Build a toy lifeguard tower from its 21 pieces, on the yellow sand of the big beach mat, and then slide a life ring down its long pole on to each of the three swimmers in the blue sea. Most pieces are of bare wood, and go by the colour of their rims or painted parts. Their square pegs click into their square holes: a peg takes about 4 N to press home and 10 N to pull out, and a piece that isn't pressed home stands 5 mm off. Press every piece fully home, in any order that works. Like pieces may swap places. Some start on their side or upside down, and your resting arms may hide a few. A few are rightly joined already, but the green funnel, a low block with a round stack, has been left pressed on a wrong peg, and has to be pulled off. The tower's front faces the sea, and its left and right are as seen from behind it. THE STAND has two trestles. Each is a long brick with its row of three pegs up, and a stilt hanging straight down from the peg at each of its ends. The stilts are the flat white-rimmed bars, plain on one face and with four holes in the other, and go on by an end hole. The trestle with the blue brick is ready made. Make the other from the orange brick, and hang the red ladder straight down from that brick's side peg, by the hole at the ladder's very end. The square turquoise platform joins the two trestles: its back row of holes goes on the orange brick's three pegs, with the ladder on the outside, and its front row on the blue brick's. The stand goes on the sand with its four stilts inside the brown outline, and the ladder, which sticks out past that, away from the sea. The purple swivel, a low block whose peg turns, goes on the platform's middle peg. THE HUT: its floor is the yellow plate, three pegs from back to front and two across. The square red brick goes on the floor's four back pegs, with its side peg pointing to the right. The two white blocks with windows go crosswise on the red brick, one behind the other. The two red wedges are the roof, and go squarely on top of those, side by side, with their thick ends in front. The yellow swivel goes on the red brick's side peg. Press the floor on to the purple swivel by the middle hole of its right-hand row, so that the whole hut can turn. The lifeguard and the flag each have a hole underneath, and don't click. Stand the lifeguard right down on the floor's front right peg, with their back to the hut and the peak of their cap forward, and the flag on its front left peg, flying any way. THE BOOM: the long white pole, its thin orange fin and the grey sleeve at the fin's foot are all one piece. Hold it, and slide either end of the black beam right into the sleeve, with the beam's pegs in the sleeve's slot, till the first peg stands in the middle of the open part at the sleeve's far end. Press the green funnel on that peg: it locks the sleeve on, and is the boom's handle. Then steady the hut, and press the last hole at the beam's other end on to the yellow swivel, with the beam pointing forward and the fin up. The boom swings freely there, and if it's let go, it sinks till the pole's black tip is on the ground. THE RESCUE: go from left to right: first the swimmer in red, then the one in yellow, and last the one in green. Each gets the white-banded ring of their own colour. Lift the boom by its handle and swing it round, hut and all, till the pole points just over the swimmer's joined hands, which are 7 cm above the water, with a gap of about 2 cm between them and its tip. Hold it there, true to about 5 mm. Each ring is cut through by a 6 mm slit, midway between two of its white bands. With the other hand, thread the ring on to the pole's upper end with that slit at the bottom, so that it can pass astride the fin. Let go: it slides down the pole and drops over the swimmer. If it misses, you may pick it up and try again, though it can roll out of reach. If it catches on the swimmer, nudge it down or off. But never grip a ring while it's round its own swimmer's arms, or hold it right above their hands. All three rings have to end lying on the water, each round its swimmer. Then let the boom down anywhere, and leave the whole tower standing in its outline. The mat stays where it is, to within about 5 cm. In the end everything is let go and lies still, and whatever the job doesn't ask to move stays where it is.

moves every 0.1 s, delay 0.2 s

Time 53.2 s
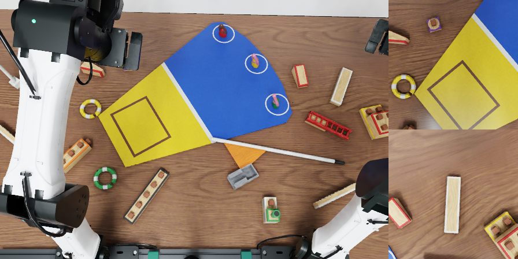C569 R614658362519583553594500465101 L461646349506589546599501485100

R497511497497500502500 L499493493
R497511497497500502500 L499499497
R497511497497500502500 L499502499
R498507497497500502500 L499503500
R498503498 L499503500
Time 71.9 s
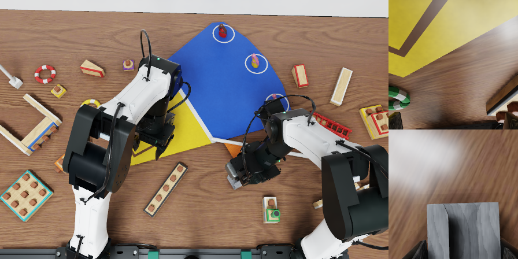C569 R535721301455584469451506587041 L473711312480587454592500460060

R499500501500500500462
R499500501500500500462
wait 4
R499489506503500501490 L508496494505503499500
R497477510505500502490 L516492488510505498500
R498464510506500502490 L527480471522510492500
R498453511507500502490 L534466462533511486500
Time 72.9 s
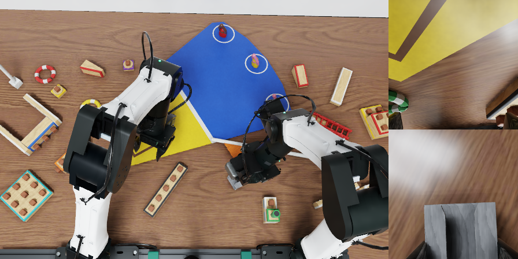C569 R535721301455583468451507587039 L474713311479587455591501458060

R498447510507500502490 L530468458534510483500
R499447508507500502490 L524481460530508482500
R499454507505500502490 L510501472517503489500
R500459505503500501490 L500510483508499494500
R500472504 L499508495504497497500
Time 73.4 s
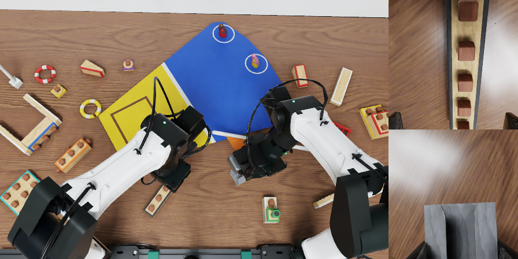C569 R535705301455583468451507587039 L485707295494600495581502442060

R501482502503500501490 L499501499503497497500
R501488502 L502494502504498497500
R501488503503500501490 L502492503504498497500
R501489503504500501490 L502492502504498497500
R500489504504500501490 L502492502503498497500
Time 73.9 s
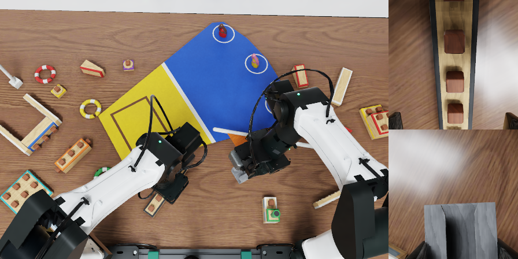C569 R535699300455583466452509587039 L485712292496600497581501442060

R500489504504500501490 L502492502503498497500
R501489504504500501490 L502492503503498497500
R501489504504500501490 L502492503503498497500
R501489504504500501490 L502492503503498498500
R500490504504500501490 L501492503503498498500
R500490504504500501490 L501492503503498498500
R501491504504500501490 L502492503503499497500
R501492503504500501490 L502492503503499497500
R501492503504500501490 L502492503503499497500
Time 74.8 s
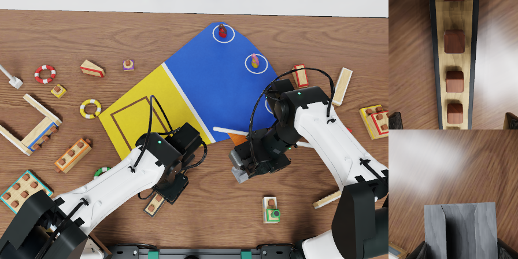C569 R535698301455583467452509587039 L485712292496600497581501442060

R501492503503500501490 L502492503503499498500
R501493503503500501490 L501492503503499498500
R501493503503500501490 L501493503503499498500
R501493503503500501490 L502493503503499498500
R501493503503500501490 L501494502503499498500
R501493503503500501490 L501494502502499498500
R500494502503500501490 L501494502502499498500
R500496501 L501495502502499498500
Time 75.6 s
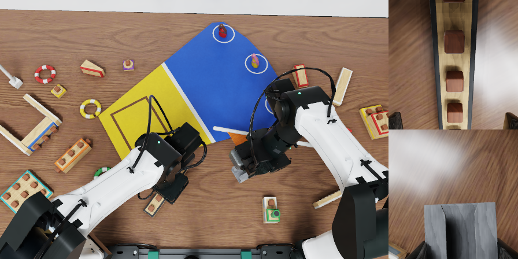C569 R535698301455583467451508587039 L485712292497600498582501442060

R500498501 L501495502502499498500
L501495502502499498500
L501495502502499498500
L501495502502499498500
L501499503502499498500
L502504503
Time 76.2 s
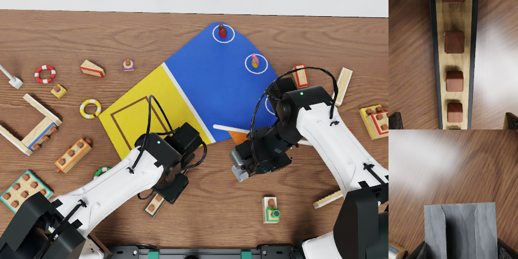C569 R535696301455583469451506587039 L485711292497600498582501442060

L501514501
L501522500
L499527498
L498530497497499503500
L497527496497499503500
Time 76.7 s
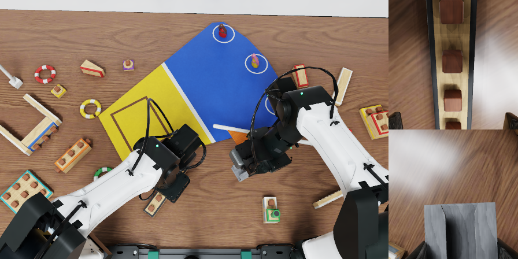C569 R535696301455583469451506587039 L487715294501600503582501442060

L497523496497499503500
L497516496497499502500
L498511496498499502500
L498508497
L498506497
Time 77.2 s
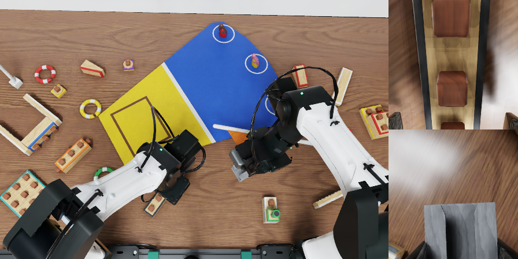C569 R535696301455583469451506587039 L486723294500600502582501442060

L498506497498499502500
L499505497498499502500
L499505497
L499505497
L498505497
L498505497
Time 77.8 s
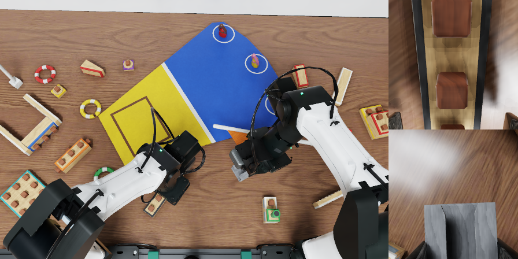C569 R535696301455583469451506587039 L486723294500600502582501443060

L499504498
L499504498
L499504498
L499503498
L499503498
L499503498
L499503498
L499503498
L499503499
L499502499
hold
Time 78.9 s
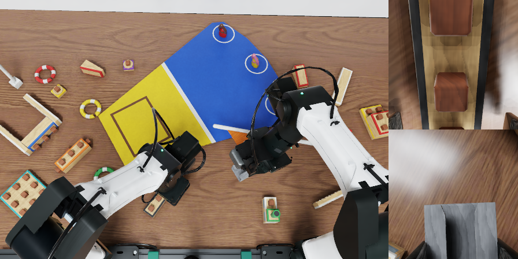C569 R535696301454583469451506587039 L486724293499600501582501443060

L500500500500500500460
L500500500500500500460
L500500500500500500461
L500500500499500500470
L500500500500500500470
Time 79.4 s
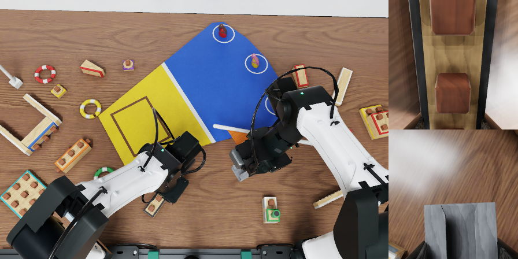C569 R535696301454583469451506587039 L486724293499600500582501443031

L500500500500500500470
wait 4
L503488504502500498490
L506477508504500497490
L504465509504498496490
L505455513506495495490
L504458513507484494490
L501465511506474495490
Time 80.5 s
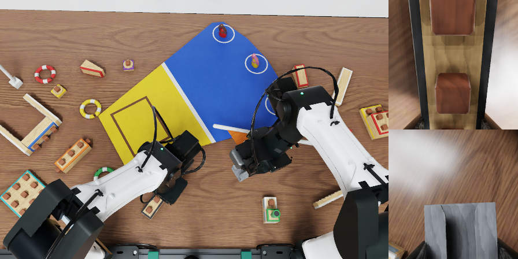C569 R535696301454583469451506587039 L485720292497600498583501444031

L495480506504462496490
L493490503503453496490
L493502501501458498490
L492513498499465500490
L495519500499477500490
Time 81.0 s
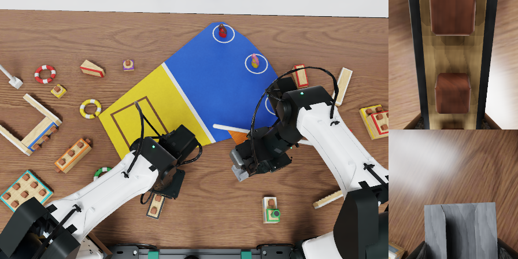C569 R535696301454583469451506587039 L484713292499600501597501475031

L496522500499486500490
L496522500499492501490
L496520500499495501490
L497514501499497500490
L497509501
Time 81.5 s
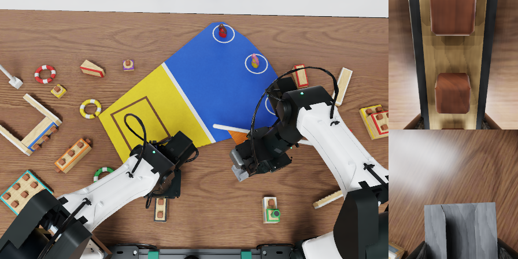C569 R535696301454583469451506587039 L484721292499600500600501498031

L497504501
L497502502
L497501502
L498500502
L498500502
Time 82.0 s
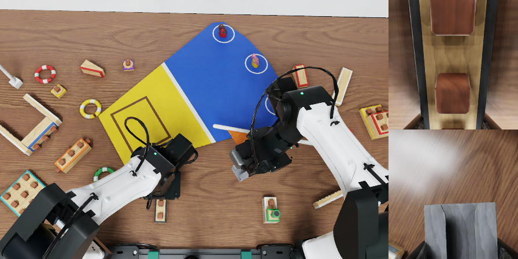C569 R535696301454583469451506587039 L483724292499600499600501499031

L498500502
L498500502
L498500502
L498500502
hold
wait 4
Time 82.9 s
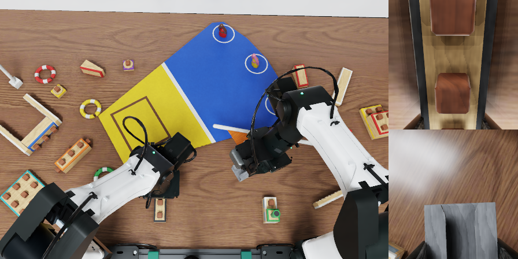C569 R535696301454583469451506587039 L483724292499600500600501500031

L501500500500500500519
L501500500500500500519
L501500500500500500516
hold
L504491504502500499500
L507482507504500497500
L507472507504500497500
L508463509505500496500
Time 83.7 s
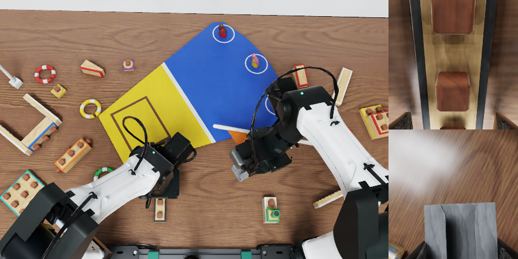C569 R535696301454583469451506587039 L482724292499600499600501500048

L509460516500501498500
L508462520494501500500
L509465536484502500500
L508470547476503500500
L506479556474503495511
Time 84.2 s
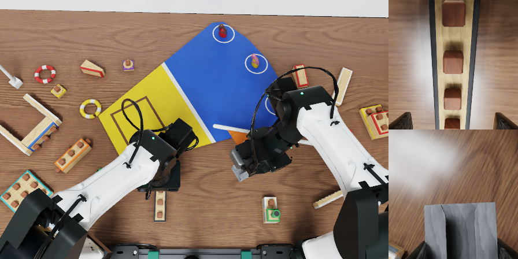C569 R535696301454583469451506587039 L483712295496600492600504502048

L503486557474503491511
L501494543479503489505
L502501531486503489500
L505508509493504491500
L506513496497504494500
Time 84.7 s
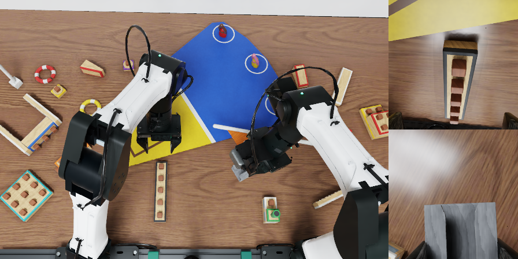C569 R535696301454583469451506587039 L482706314495589455600507503058

L505512492498503496500
L502510490497502498500
L503504495
L503501496
L503499497
